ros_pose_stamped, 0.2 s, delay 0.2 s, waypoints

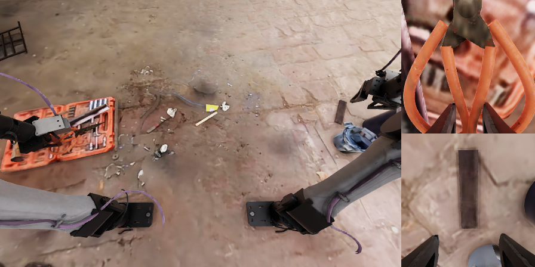R 361 -596 102, 14 -10 -99, -49 -87 2, 52. L 235 504 66, 8 -3 -100, -85 -53 -5, 22. Camera 60 -1 554, 38 0 -92, -1 -100 0
right_pose: {position: {x: 0.3611, y: -0.5960, z: 0.1021}, orientation: {x: 0.963, y: -0.254, z: 0.080, w: 0.032}}
right_gripper: {position: 0.0525}
left_pose: {position: {x: 0.2354, y: 0.5039, z: 0.0664}, orientation: {x: -0.872, y: 0.487, z: -0.043, w: 0.008}}
left_gripper: {position: 0.0219}

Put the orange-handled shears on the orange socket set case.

right_pose: {position: {x: 0.3611, y: -0.5960, z: 0.1021}, orientation: {x: 0.964, y: -0.253, z: 0.078, w: 0.034}}
right_gripper: {position: 0.0524}
left_pose: {position: {x: 0.2279, y: 0.4952, z: 0.0474}, orientation: {x: -0.873, y: 0.485, z: -0.038, w: -0.021}}
left_gripper: {position: 0.0000}
